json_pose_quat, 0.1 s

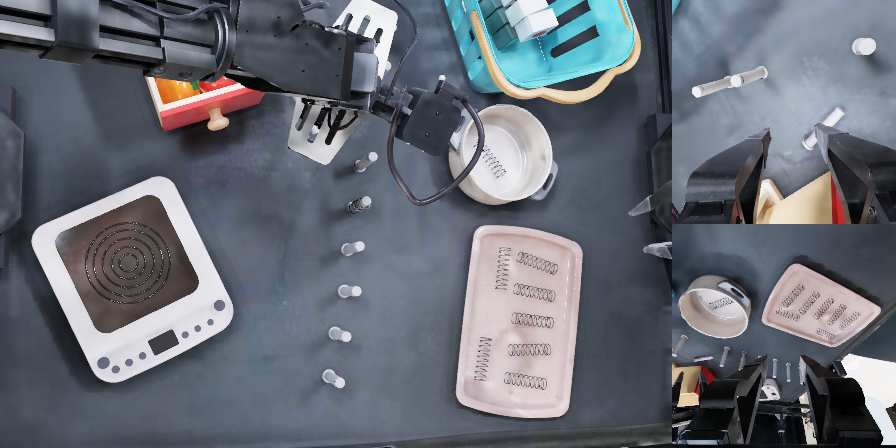R -71 -239 175, -14 45 -88, -96 -29 0, 32. L 89 46 77, 23 -30 -92, -86 38 -34, 34. Camera -120 202 715, 10 -22 -97, -3 -97 22
{"right": {"position": [-0.071, -0.239, 0.175], "rotation": [0.142, -0.780, 0.577, 0.195], "gripper": 0.032}, "left": {"position": [0.089, 0.046, 0.077], "rotation": [0.019, -0.520, 0.832, -0.194], "gripper": 0.034}}

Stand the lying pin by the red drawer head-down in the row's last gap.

{"left": {"position": [0.087, 0.047, 0.081], "rotation": [0.081, -0.474, 0.865, -0.143]}}
